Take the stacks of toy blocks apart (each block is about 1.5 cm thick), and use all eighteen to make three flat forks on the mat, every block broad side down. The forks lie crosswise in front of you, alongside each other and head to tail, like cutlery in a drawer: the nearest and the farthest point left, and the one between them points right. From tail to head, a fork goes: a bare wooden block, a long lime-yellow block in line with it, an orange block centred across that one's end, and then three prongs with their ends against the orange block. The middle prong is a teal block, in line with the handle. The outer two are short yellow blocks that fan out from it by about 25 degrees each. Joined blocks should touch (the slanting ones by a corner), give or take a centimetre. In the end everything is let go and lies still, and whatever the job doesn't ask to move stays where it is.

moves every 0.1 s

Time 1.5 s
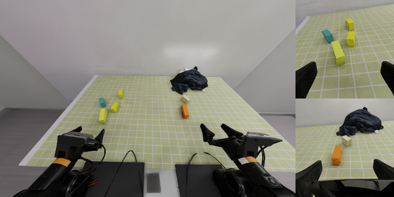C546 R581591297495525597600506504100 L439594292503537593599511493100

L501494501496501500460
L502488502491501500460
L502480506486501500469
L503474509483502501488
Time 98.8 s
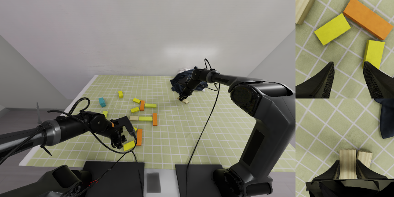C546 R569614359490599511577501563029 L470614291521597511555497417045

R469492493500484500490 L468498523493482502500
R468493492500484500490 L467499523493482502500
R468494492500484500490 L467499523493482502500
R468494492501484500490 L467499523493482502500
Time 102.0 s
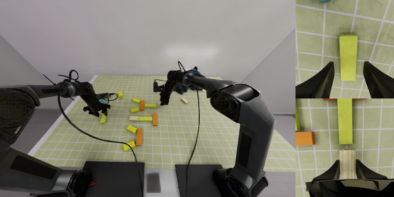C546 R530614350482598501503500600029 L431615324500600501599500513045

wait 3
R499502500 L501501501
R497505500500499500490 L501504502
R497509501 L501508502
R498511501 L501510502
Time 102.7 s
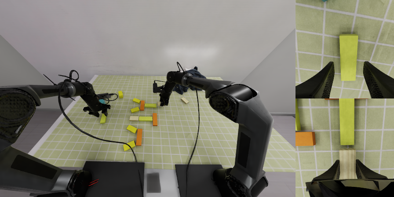C546 R530616349483599499502501600029 L431616324500600500599500514045

R499511501 L501512501
R499510501 L501511501
R500511500 L502512500
R500512499 L502512499
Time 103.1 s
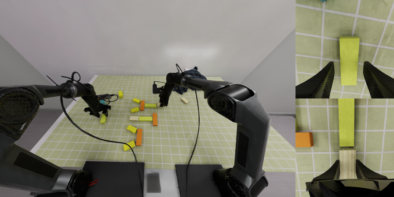C546 R530618349483598500501501600029 L431618324500600500599500514045

R499513499 L502512499
R499510500 L502510499
R500506500 L502507499
R501504499 L502505499
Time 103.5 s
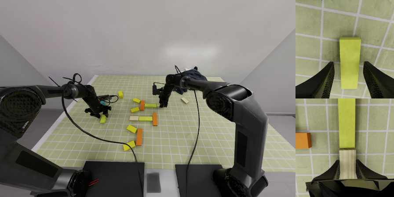C546 R529620349483598499501501600029 L431620324500600500599500514045

R500503499 L502505499
R500503499 L502505499
R501503500 L502505499
R500502500 L502504499
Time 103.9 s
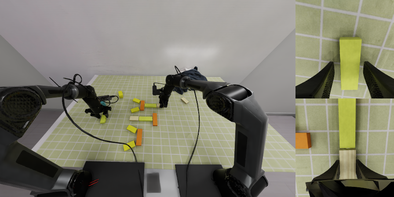C546 R529621349483598500502501600030 L431621324500600500599500514045

R500501500 L502502500
hold
hold
hold
hold
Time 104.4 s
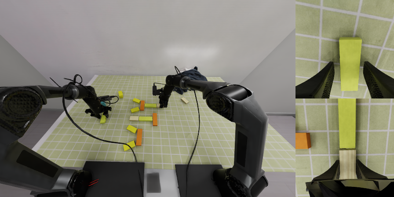C546 R529621349483598500502501600030 L431621324500600500599500514045

R500500500499500500517 L501500500500500500460
R500500500499500500517 L500500500500499500460
R500500500499500500514 L500500500500499500471
L500500500500500500473
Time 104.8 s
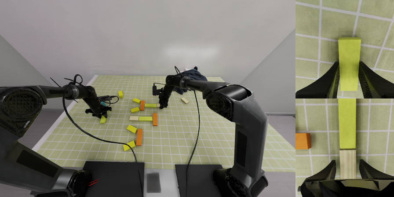C546 R529621349482598499502501600045 L431621324500600500599500514028

L500500500500500500473
L500500500500500500473
hold
R501493500 L500494500
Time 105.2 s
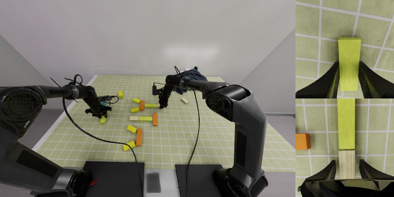C546 R529621350482598499502501600045 L431621324500600500599500514028

R501488499 L500488500
R502483500 L506484497500504500490
R503478501 L512480496500508500490
R510480503501503500500 L522482492501514500490
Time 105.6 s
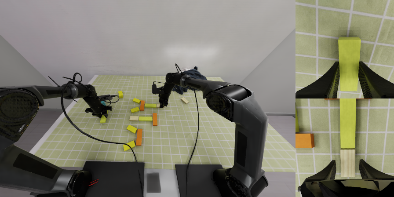C546 R529617349482598498501502600045 L433618323500600501600500510028

R518484506501507500500 L530485489500518500490
R524490508500511499500 L534488485500520500490
R528493508499514498500 L536491482499521500490
R528495506499515498500 L536492482499521500490
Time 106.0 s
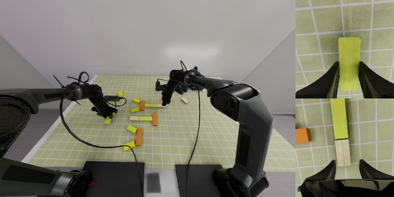C546 R534614351482598499512503599045 L445615319500600501599500487028

R528495506499515497500 L536493482499520500490
R529497506499515497500 L535494482500520500490
R529498505499515497500 L535494482500520501490
R530498505499515497500 L535495482500520501490
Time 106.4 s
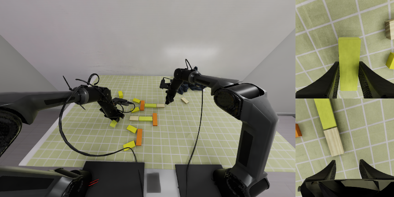C546 R542614354483599501527504596045 L457614314501600501594500465028

R530498505499515497500 L535495483500521500490
R529498505499515497500 L534495482500521500490
R529499504499515497500 L534495482500521501490
R529499504499515497500 L534496482500520501490
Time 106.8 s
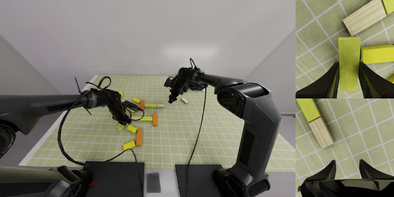C546 R549613356485599502543504590045 L469614309501600501583500445028

R530499504499515497500 L534496483499520501490
R530499504499515498500 L534495485500521501490
R529499504499515498500 L535495486500521501490
R529499504499515497500 L535497486500521501490
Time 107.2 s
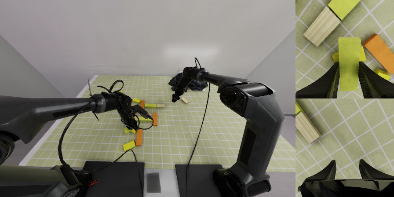C546 R557613358487599504557504582045 L481613303501600501569500427028

R529499504500515497500 L535498485500521501490
R529499504500515497500 L535498485500521501490
R529500505500515498500 L535498486500521501490
R529500505500515498500 L533498487500521501490
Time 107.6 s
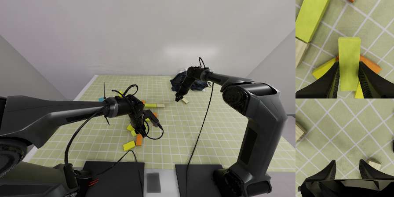C546 R564613359489599505569504572045 L493614298502600500550499413028

R528500505500514498500 L529498488500519501490
R522500504500510498500 L519498492500514501490
R521501504500510498500 L516498494501514501490
R521501505500511498500 L514498495501515501490
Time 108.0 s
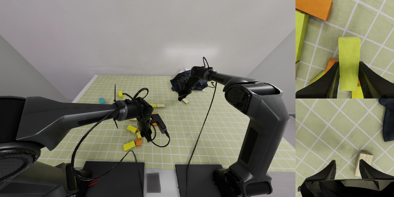C546 R570614361490599505577504563045 L501614295502600500535500406028

R519501505500510498500 L512498496501513501490
R519501504500511497500 L510498496500515501490
R517501504501511497500 L509498497500516501490
R515501503501509498500 L507498497500514501490
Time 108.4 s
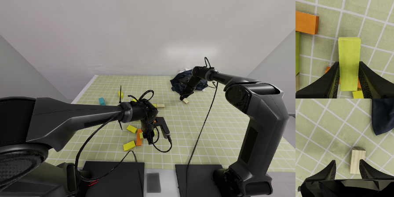C546 R574614362492600506584503554045 L504615293501600500519500402028

R514501503501509498500 L507498498500514501490
R514502503500510498500 L507498498501514501490
R513502503501509498500 L505497498501512501490
R513502504501508498500 L505498498500511501490
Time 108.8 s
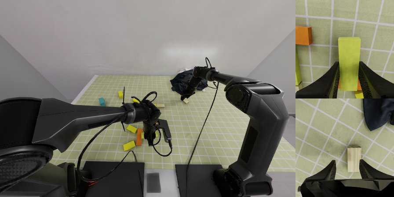C546 R576614362493600506588503547045 L506615292501600500507500400028

R514502504501508498500 L506498498500510501490
R512501504501506498500 L505498499500508501490
R510500504501504498500 L502497500500505500490
R508500504 L500497501
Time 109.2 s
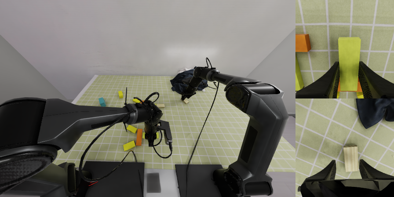C546 R577615362494600506591503542045 L508615292501600500499500400028

R507500503 L500497501
R507500502 L500497501
R507500502 L500497501
R506500502 L500497501
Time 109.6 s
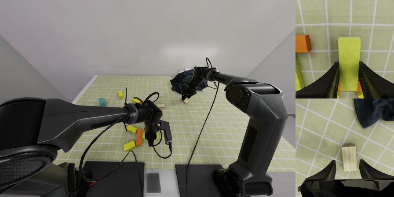C546 R578615362495600506591502542045 L508615292501600500498500400028

R503500502 L500497500
R501500502 L500498500
hold
hold
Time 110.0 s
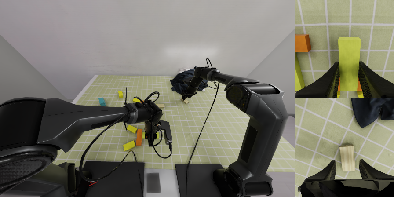C546 R579615363496600507591501541045 L508615292501600500498500400028

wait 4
R500500500500497500500
R500500500501495500500
R500500500501494500500
R500500500500493500500 L501500501
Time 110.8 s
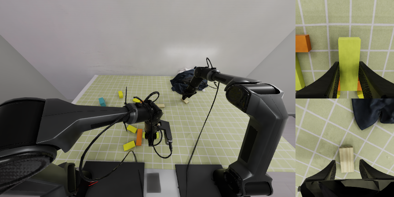C546 R579615364496600508589500545045 L508615292501600500498500400028

R500505498499495500500 L501505501
R499509497499497500500 L500510500
R499512498 L500513500
R499513497 L499515499
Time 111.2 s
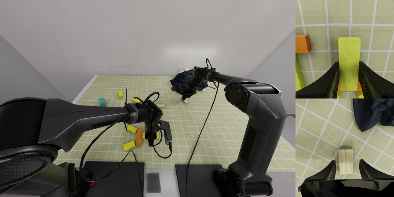C546 R579616364496600509588500547045 L508615292501600500498500400028

R499511496 L499514499
R499511495 L499513499
R499511495 L498514500
R499512495 L498515500
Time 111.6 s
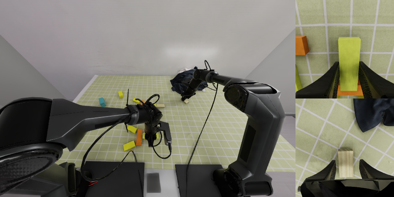C546 R579619364496600509588499547045 L508618292501600500498500400028

R499512495 L498515499
R498509495 L499512499
R498506495 L499509499
R498505495 L499507499
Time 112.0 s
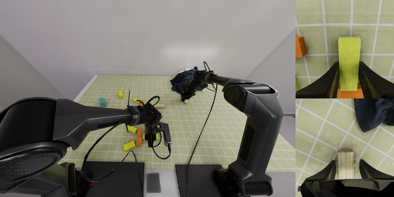C546 R579620364496600509588499547045 L508619292501600500498500400028

R498504495 L499507499
R498504495 L499507499
R498503496 L499506499
R499502497 L499503499
